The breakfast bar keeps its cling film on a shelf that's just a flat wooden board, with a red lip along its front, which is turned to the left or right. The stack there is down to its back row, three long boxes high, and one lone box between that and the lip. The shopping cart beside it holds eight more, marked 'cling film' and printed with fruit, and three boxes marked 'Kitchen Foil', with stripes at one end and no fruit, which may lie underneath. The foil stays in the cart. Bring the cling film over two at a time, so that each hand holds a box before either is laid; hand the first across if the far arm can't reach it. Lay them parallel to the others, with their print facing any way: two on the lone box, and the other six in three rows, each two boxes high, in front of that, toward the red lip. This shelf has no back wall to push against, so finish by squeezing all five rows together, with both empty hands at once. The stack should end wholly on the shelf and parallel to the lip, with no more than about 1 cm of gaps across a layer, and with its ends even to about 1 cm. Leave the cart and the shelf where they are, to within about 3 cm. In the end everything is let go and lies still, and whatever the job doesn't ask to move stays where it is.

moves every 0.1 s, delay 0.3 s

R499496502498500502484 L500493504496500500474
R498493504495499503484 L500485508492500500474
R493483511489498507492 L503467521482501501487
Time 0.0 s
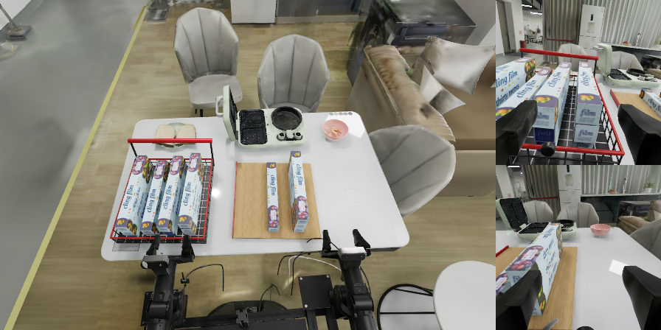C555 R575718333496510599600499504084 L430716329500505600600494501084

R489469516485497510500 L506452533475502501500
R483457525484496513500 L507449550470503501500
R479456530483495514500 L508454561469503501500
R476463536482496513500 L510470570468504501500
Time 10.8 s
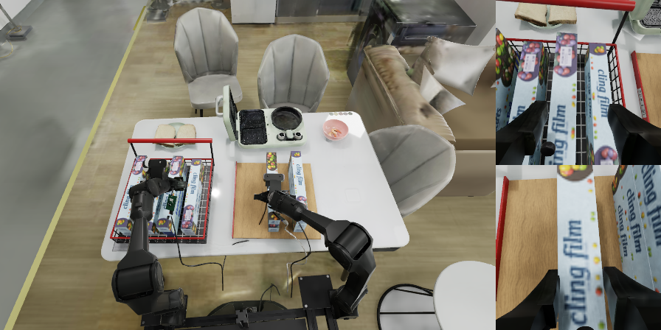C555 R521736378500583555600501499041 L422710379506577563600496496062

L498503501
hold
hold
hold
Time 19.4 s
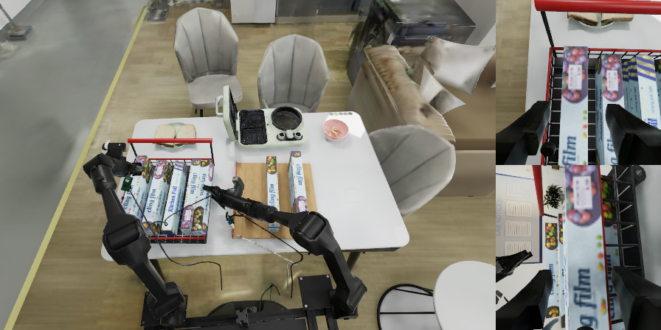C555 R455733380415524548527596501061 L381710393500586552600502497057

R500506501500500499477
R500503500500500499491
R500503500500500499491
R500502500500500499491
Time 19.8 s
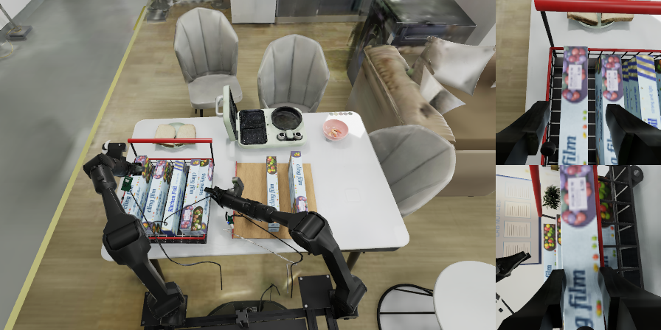C555 R454734380416524548528596500032 L381710393500586552600502497057

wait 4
R500497500
R501493499501500501490
R502487499
R503480499
R504478499
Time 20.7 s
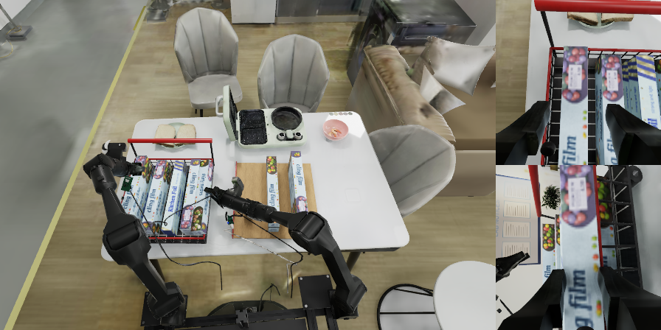C555 R454734380416525548528596500032 L381710393500586552600502497057

R504476499
R502478499500500503490
R502481500500500503490
R501484500501500504490
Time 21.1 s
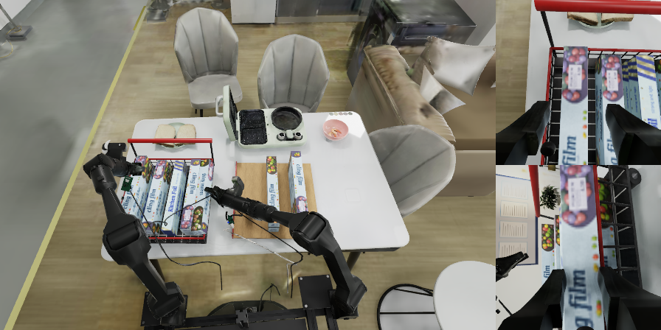C555 R455733380417527548530595500032 L381710393500586552600502497057

R501484501501500504490
R501483501501500504490
R501483501501500504490
R501485501501500504490
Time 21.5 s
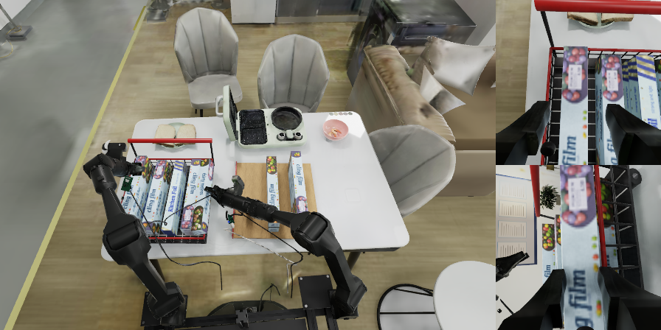C555 R455732380417528548531595499032 L381710393500586552600502497057

R500490501501500503490
R500495500
hold
hold
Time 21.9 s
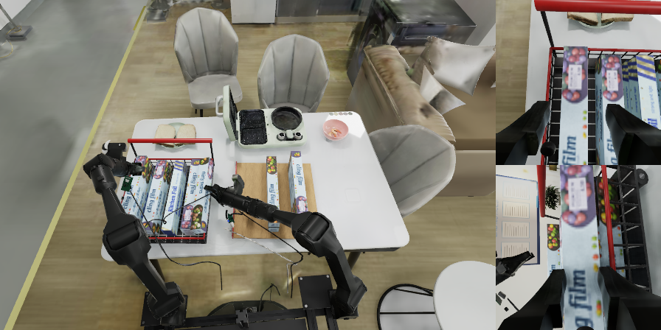C555 R455729380416525548529596500032 L381710393500586552600502497057

hold
hold
hold
R504499500 L500506500498500499500
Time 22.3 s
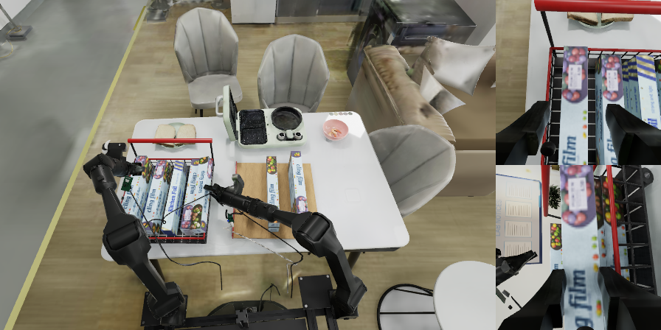C555 R455728380416524548528596500032 L381710392500586552600502497057

R508497500 L500512500497500499500
R519493502500502497490 L501525500493499499500
R529490504499504494490 L501538499490499498500
R541490506498510486490 L500544500489499499500
R550494508496515479490 L501545501489499499500
R557499510494519474490 L502536502492499500500
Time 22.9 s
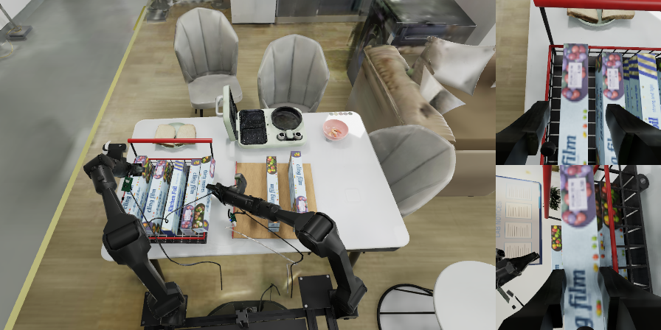C555 R459726380416525549528596500032 L381713392500587550600501498057

R561503511493520472490 L502527501494499500500
R564508510490520469500 L501518501496500500500
R567515510488519466500 L501512500
R568518510487515464500 L501509500498500500465
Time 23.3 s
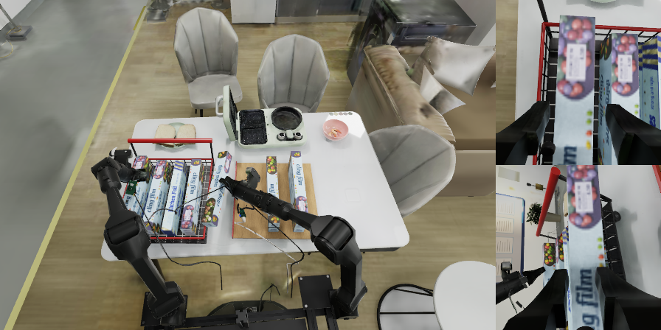C555 R474718383430539560545589493024 L381724392501591542600500499057

R500500500500500500500 L500500500500500500464
R500500500500500500500 L500500500500500500478
R494505498 L501501500500500500486
R505516498497500492500 L502501500499501500486
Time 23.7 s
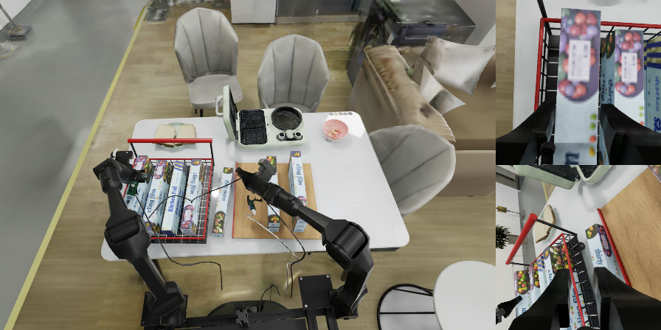C555 R492714387454558568563575479022 L380726392501591541600500499040

R505520499496501492500 L502501500499501500486
R504521500496501492500 L502501500
R504521500497501492500 L502501500
R504520500497501493500 L502501500
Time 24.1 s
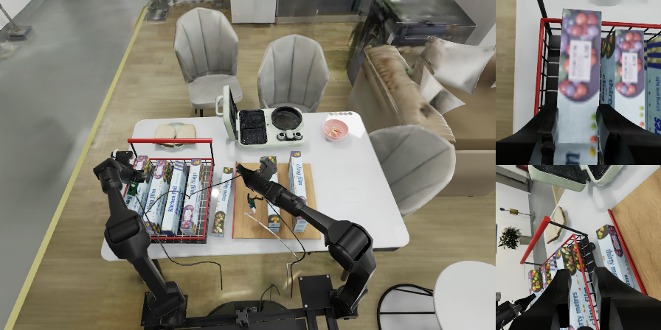C555 R490710387450552569557580481022 L380726392501591541600500499036

R502519500497500494500
R501516500497500495500
R500511500498499496500
R500505499
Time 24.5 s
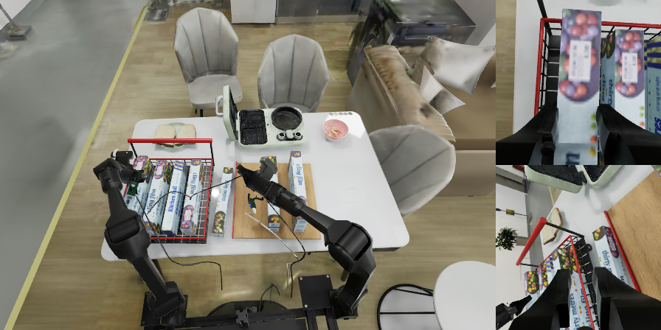C555 R491711387452554569559578480022 L380726392501591541600500499036

hold
hold
hold
R496502503499499497534 L500501500500500500518
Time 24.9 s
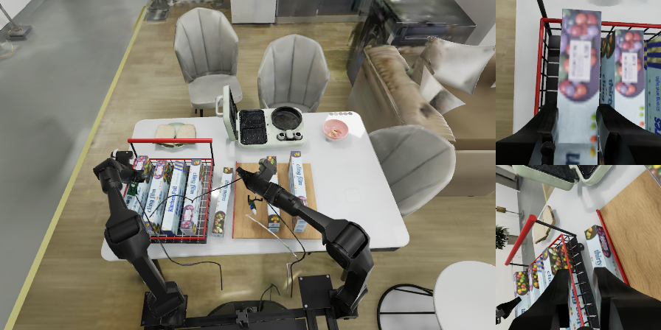C555 R491715387454558567563575479022 L380726392501591541600500499036

R492506506498499493534 L500501500500500500518
R483517510495495484520 L500502500500500500513
R477527511492492477500 L500504499
R472536505489487472500 L500505500
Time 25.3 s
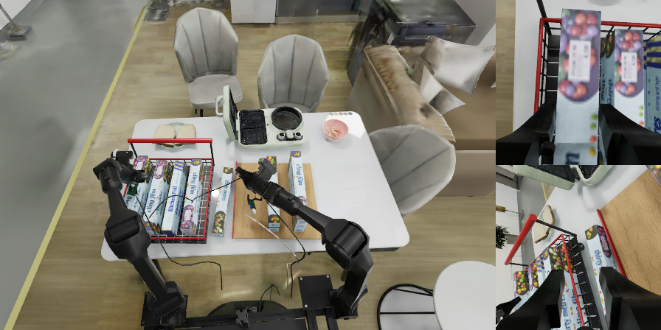C555 R490715387454559567564574479044 L381726392501591541600500499047

R472540497487483470500 L500507500
R475541489486481473500 L500506500
R479539483486481476500 L499505500
R485534484489486483500 L499504501500499500468
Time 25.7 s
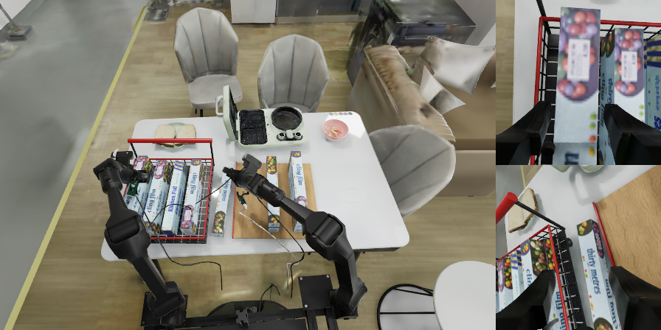C555 R481723391464573557582555482055 L381727392501591540600499498053

R489529486491490489500 L499503501500499500468
R493522491495496494500 L500502501501499500482
R495517495497499497500 L500501501501499500486
R498509497 L499500501501499500486
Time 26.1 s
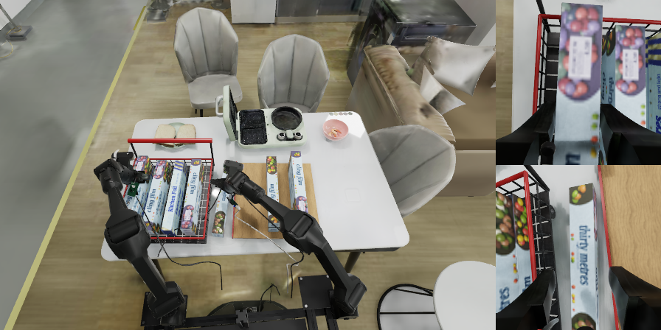C555 R473738387474588540595531494055 L381728391501592540600499498039

R500503498 L500500501501499500486
R501496499
R502492500
R502490500
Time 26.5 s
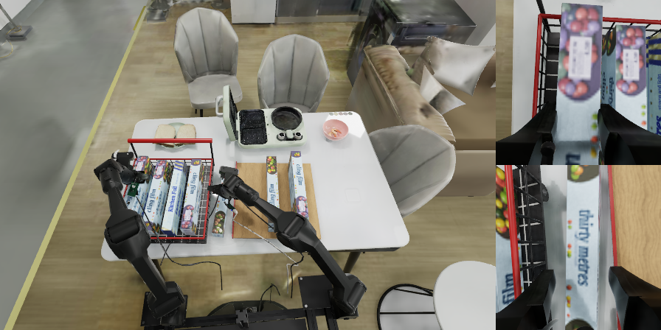C555 R470746385476590536596527497055 L381728391501592540600500498037

R503490500
R503491499
R504491499
R504492499
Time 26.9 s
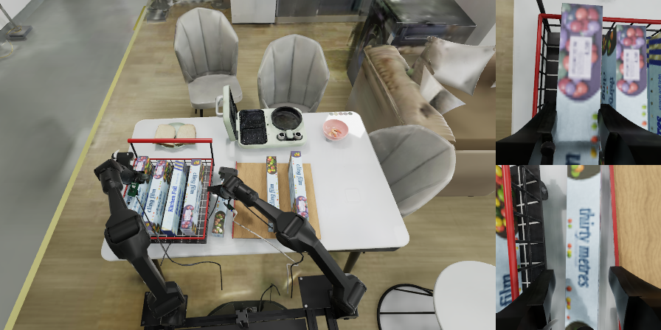C555 R470747386476590536596527497055 L381728391501592540600500498037

R503493499
R503496499
R503499499
R502500500
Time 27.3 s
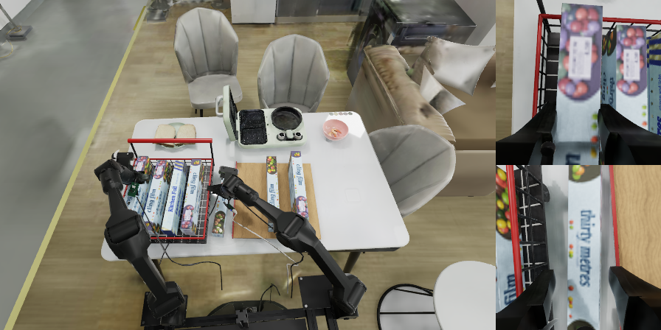C555 R470746386475590537596528496055 L381728391501591540600500499037

hold
hold
hold
hold
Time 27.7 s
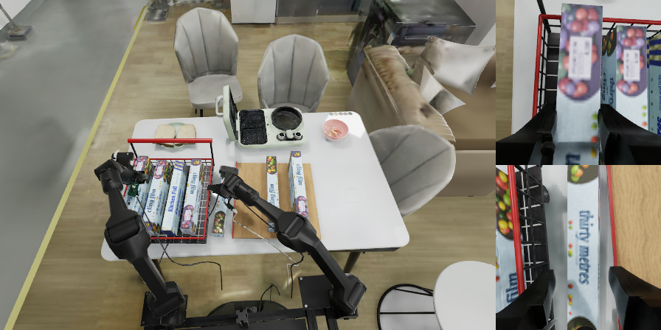C555 R470745385476590536596527495055 L381728392501591541600500499037

R499503500499499500500
R499506500
R498513500
R496520500
R494524501
R494525501
R494523501
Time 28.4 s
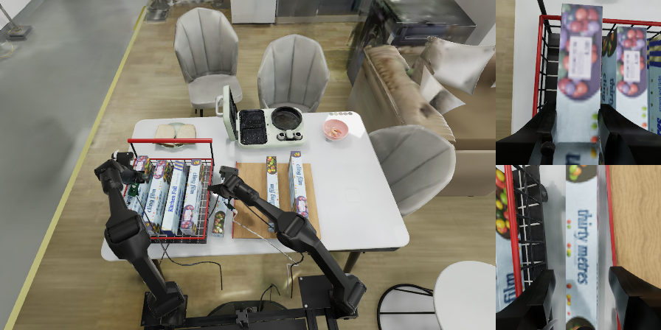C555 R470746385477590536596527495055 L381728392500591541600500499037

R494521500
R494519500
R494517500
R495514500
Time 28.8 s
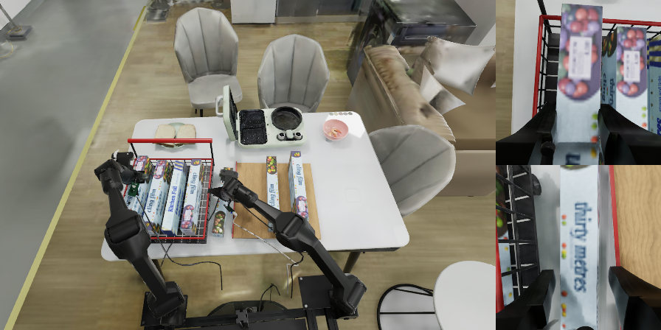C555 R470752385477591535596527495055 L381728392500591541600500499037

R496512500
R498509500499499500468
R498507500499499500468
R499506500499499499479
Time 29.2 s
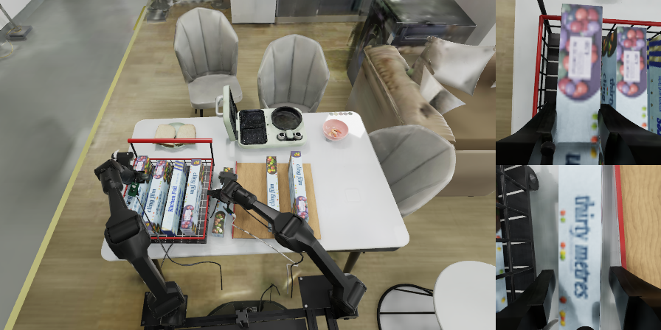C555 R468755385476590536596527496055 L381728392501591541600500499037

R499505500500499498480
R499505500500499497480
R500504500499499496490
R500503500499499497490
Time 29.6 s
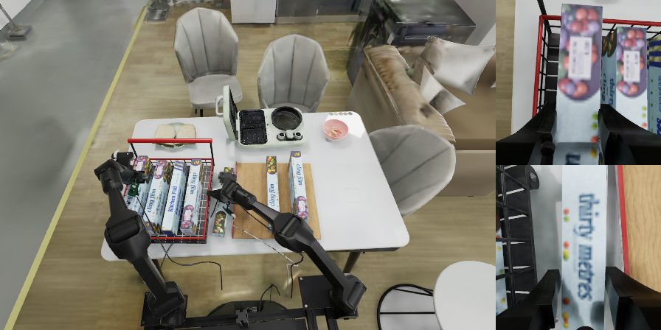C555 R468756385476590536596527496043 L381728392501591541600500499037

R500502499
R501496499
R502490499
R502484499
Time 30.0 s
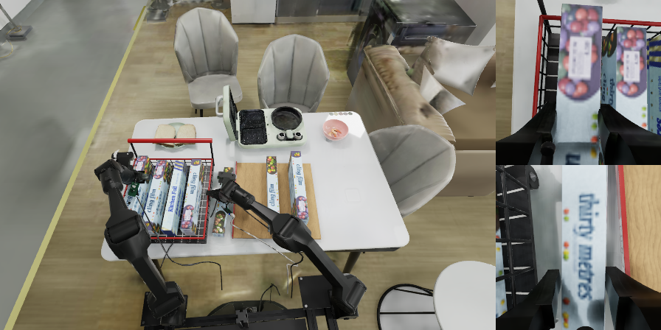C555 R468756385478591535597525496043 L381728392501591541600500499037

R502478500
R500479501
R499482501
R498487501
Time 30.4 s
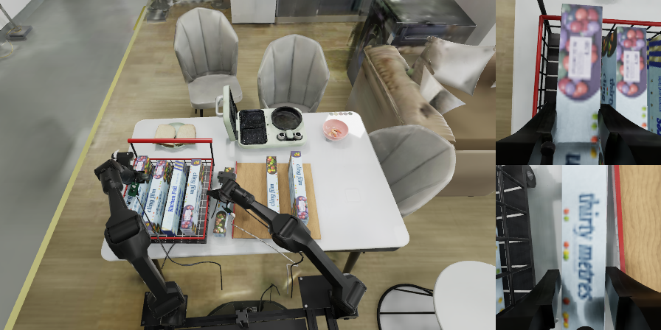C555 R469754385480592534597522496043 L381728392501591541600500499037

R498489501
R497490501
R497491501
R497491501
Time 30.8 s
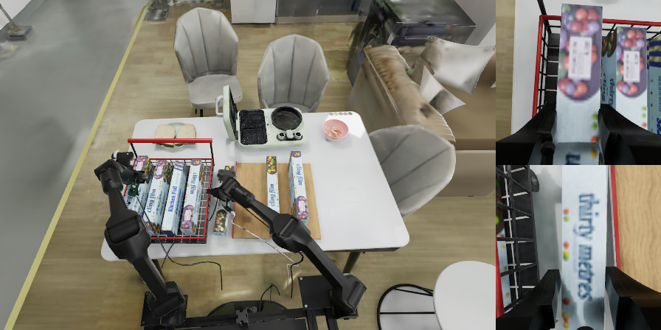C555 R469752385481592534597522496043 L381728392501591541600500499037

R497492501
R498494501
R499495501
R499496501
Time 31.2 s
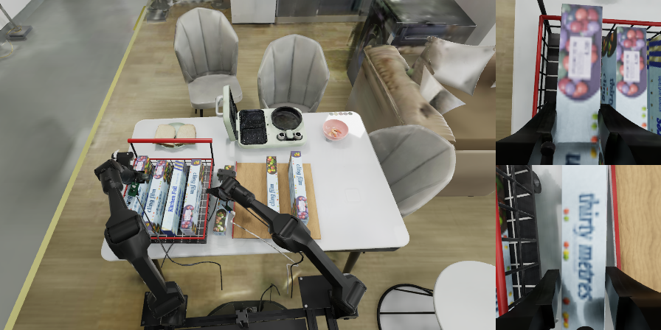C555 R469751385480592534597522496043 L381728392501591541600500499037

R499496501
R500497501
R500497501
R500497501
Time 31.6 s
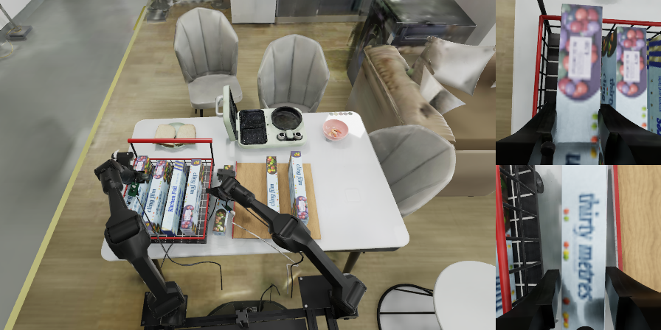C555 R469750385480592534597523497043 L381728392501591541600500499037

hold
hold
hold
hold
R501497500501501500490
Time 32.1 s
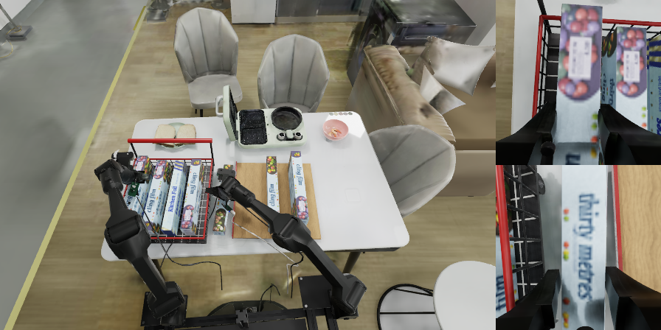C555 R469749385479592534597523497043 L381728392501591541600500499037

R501494500502501499490
R506485500503501499490
R510479500504501499490
R520471501504501500490 L500499500
R527468503503500500490
R536469505501499500490 L500492500
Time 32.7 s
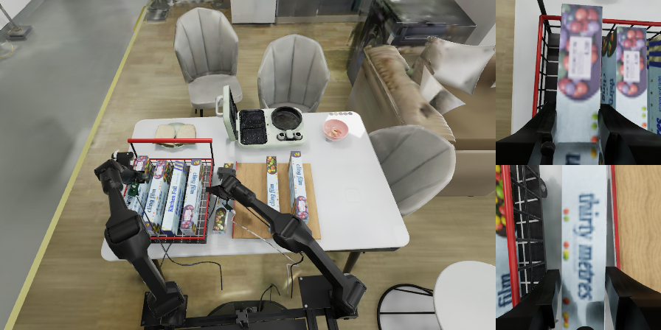C555 R469746385479591536597523497043 L381728392501591541600500499037

R543472507 L500485500
R549479506499498500490 L500474500503501500490
R551484505498497500490 L499465500507500500490
R553488505497496500490 L499463501509500500490
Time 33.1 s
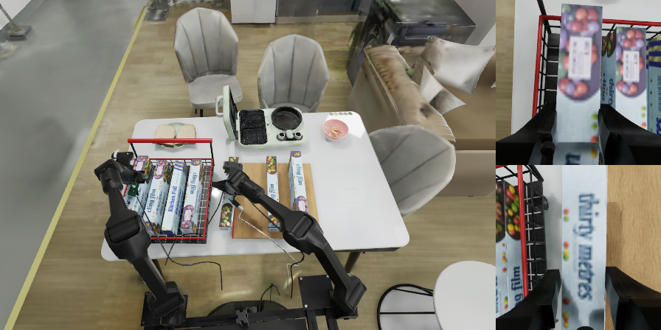C555 R478734385478590538597524498043 L381727392501591541600499499037

R554490505497496500490 L498461501511500501490
R551495504497496501490 L497469502509500502490
R548499504497496501490 L497478502507499502490
R542507503497497501490 L496485502505499502490
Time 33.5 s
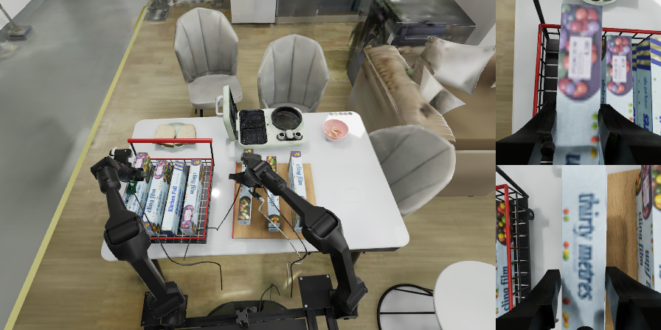C555 R496725387476590536597525500043 L382721391503590544600498498037

R538512502497498500490 L496487502504499501490
R529516502497498500490 L496488502504499501490
R521517502 L496488502504499501490
R510516501 L497489502503499502490
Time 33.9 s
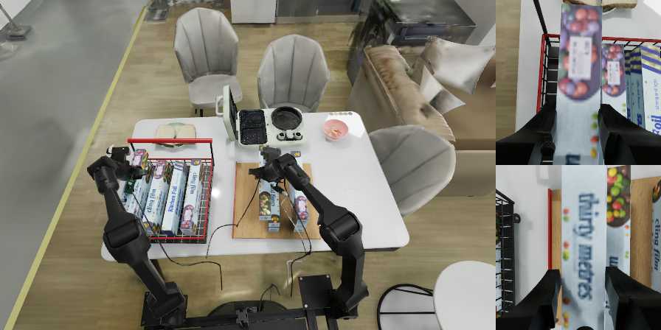C555 R513721389475590535597526503043 L382717391503588547600498498037

R503515501 L497491503503500502490
R498514501 L498494503
R497514501497500501490 L498498502
R497514501497501501490
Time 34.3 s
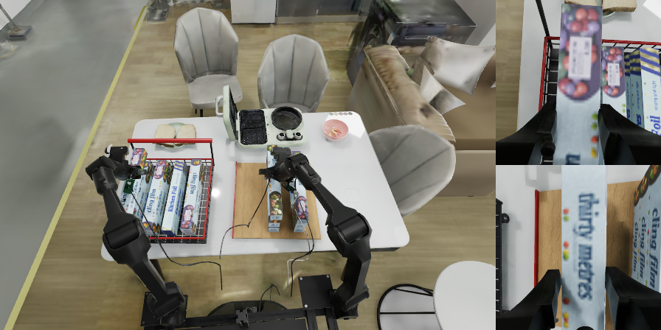C555 R521721390475590534597525505043 L381715391502588548600498498037

R497514501497501501490
R497513501497501501490
R498511500
R499508500
